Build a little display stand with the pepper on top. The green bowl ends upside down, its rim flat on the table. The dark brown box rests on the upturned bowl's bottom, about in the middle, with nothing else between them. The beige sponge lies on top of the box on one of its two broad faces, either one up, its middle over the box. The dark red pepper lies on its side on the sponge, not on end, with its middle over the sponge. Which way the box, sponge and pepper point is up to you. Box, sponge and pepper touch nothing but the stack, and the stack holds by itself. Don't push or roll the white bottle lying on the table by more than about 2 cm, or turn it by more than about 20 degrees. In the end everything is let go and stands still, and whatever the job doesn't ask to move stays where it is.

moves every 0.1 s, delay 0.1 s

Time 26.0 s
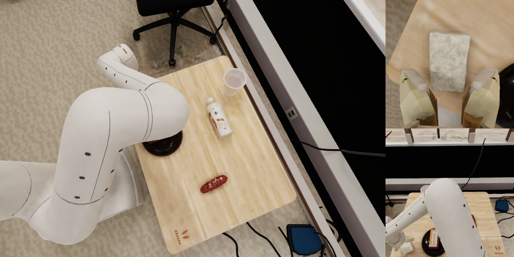C576 R434721340500600500581500441104e468595275

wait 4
R500511500
R500522500
R499525498
R499521498
R499512499
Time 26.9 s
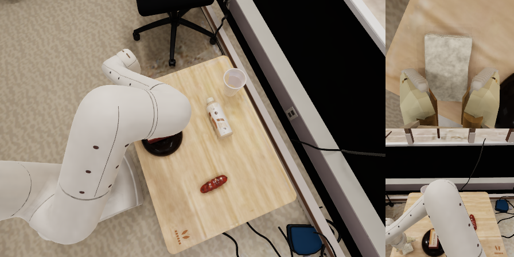C576 R434728340500600501581500441104e469598277

R499505499
hold
hold
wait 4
R500500500501500500460
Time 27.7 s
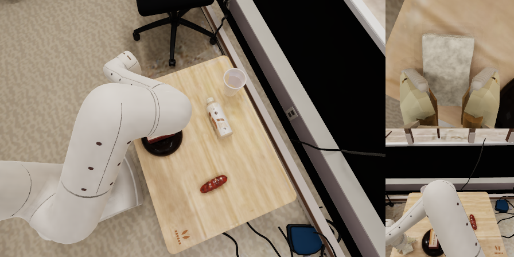C576 R434730340500600500581500441104e470600278

R500500500501500500460
R500499500500500500460
R501499500500501500460
R500499500500501500460
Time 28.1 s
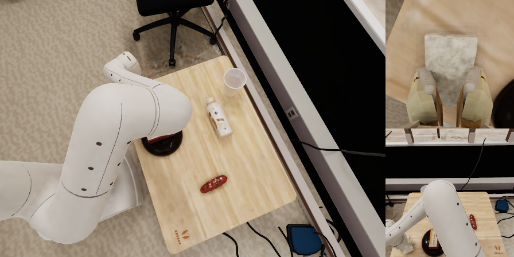C576 R434731340501600501581500441064e470600278

R500499501500500500460
R500499501500500500460
R501484499
R501469497
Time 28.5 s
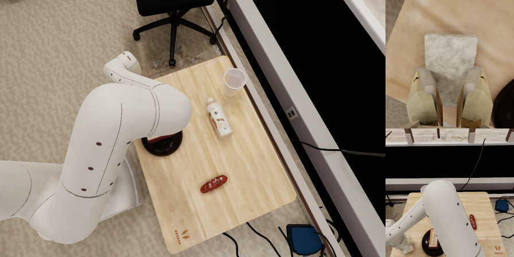C576 R434730339500600500581500441064e470598277

R509455487501507500490
R515449476501513500490
R525453462500520499490
R528461455500524499490
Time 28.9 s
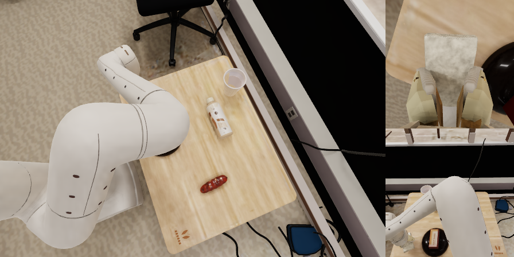C576 R437713332500600500572500431064e467588262

R532471449500525499490
R532476447501525499490
R532484445501522499490
R533490444500520499490
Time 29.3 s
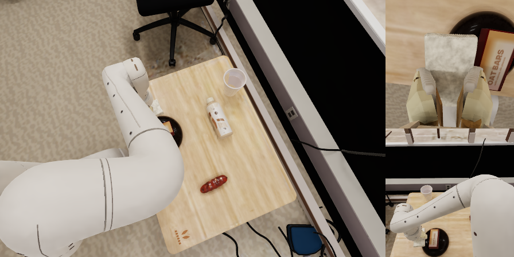C576 R449701312500600500545500411064e462578238

R525507457500513500490
R517521471500506500490
R507523486
R502519494
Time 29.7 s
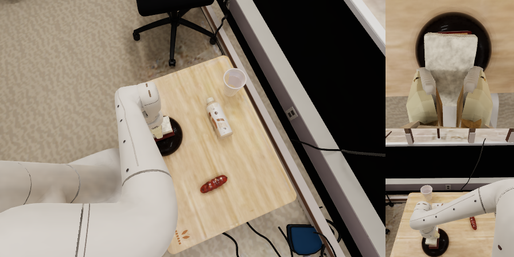C576 R458704298501600501531501405064e458576224

R499510499
R499505499
Re503504499
hold
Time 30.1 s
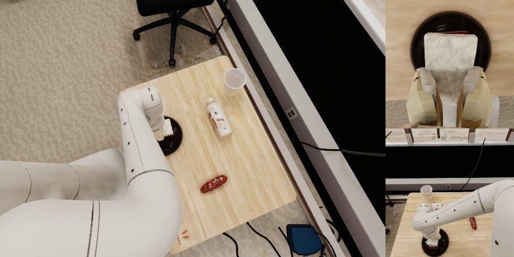C576 R458708297501600501530500405064e460578225

hold
hold
hold
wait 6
R500500500500500500534
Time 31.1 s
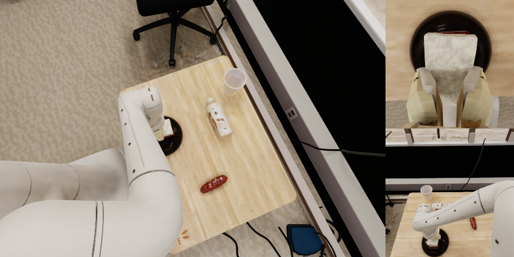C576 R458708297501600500530500405063e461578225

R500500500500500500534
R500500500500500500528
R500500499500500500509
hold
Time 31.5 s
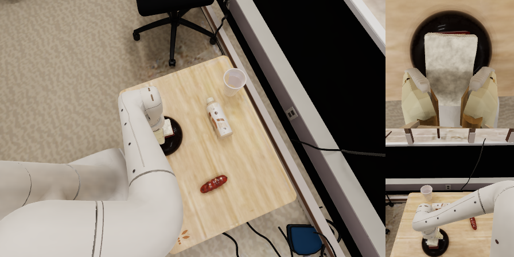C576 R458708297501600501530500405096e461578225

hold
hold
R501485499
R502470498
R519463485500499499500
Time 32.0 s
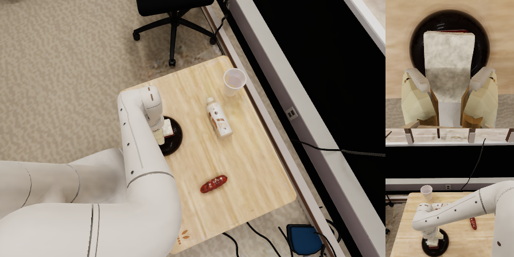C576 R458705296500600500531500405096e459577223

R534465471
R547483458501499499494
R551499453501498500494
R553511449500497500491
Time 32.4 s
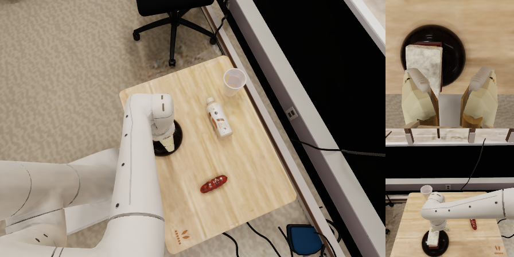C576 R471695284501600501536500407093e451573210

R552516451500497500494
R551518451500497500492
R550518451500497500494
R550519451500497500500
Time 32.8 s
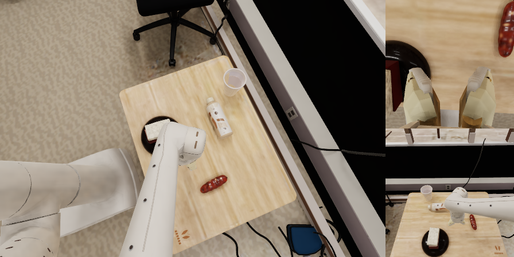C576 R492701265501600501543500410083e451576201

R550520451499496500500
R547526453
R544532456500499501500e519529485
R529537470e520530489
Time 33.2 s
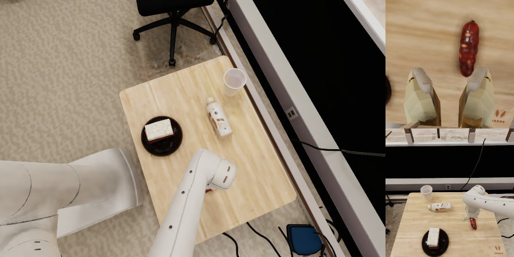C576 R512709247502600500549500413081e456583195

R515540482
R505525494
R501509497
hold
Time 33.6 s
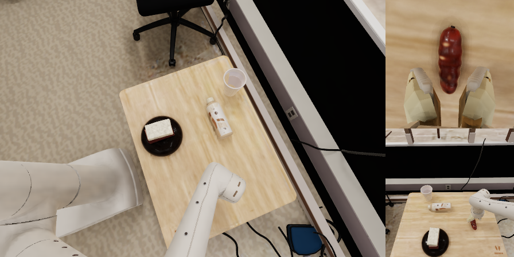C576 R517721240500600500548500412081e462592193

hold
R501512500
R501525500
R499528500
R498524501
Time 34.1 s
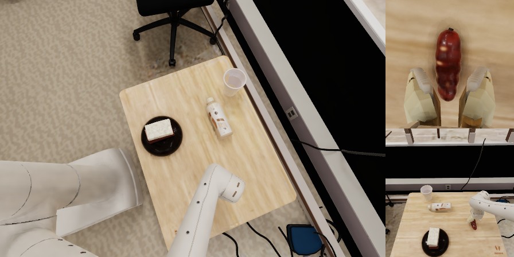C576 R518727240501600501548500412081e464594193

R498513501
R498505501
hold
hold
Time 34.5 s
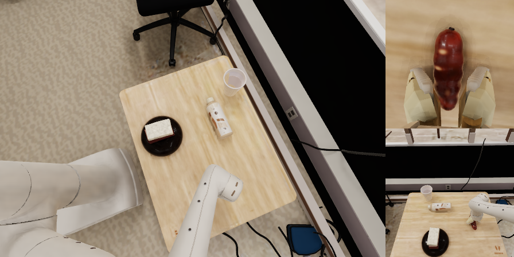C576 R518731240501600501548500412081e466597193

R499501501500499500460
R499501500500499500460
R500500500500500500460
R500500500500500500460
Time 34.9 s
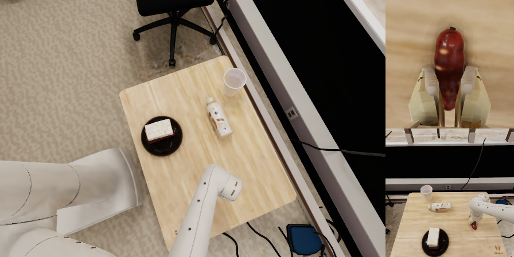C576 R518731240501600501549500413046e466597194

R500500500500500500460
R500500500500500500460
R500500500500500500460
R499485501
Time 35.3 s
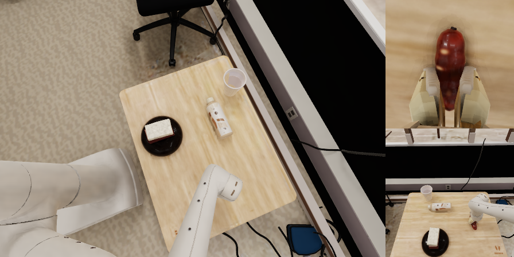C576 R518731240501600501548500413044e466596194

R498471502
R488455513
R477450521500502499490
R466455534500504499490
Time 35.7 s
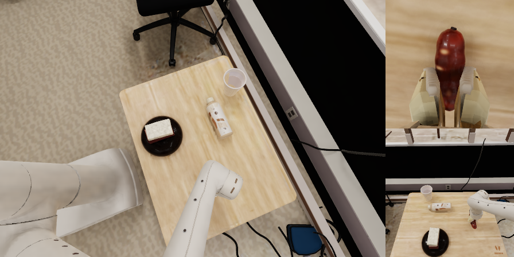C576 R514719243500600500548500412044e461590194

R459463541500504499490
R453472547500504500490
R452477547500505499490
R451481548501504499490
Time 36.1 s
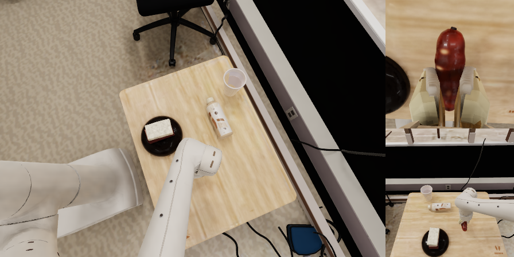C576 R497706259501600500540500408044e454580198

R450481548501504500490
R451482548500504500490
R450483549500504500490
R450486548500503500490
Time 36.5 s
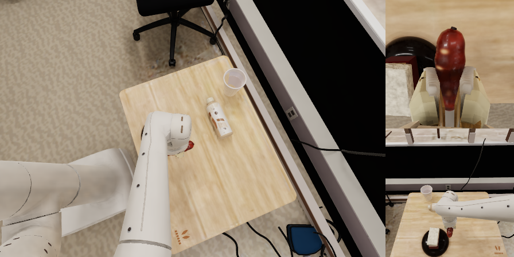C576 R477700278501600500532500405044e453576206

R452489546
R462499536
R471509526
R485514513e513510514
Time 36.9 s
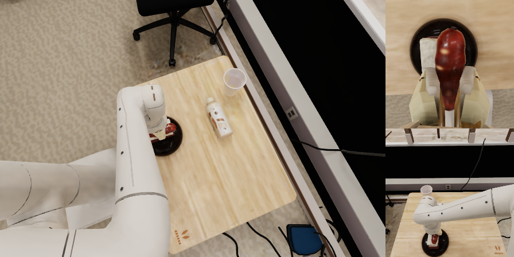C576 R461697294501600500529500404044e455575217

R494514505e511510507
R499508500
R500503499
hold
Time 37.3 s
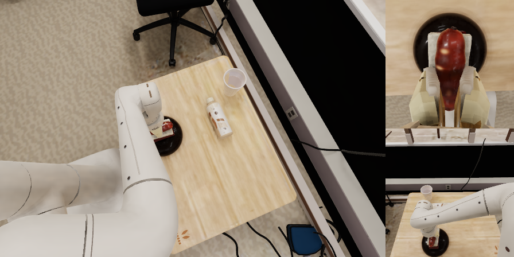C576 R458701297501600500530500405044e459578221

hold
R500500499500501500526
R500500499500501500526
R500500499500501500522
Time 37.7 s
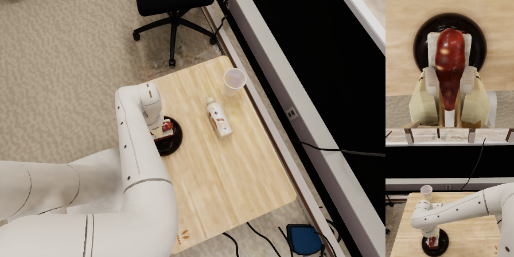C576 R458702297501600500530500405055e459578221

R500500500500500500505
hold
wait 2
R500486500
R499473499
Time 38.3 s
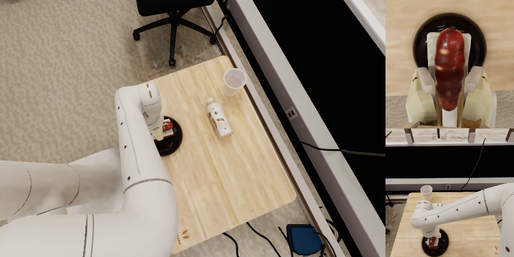C576 R458701296501600500530500405068e457577220

R493459492
R487454484
R484464478
R482477475
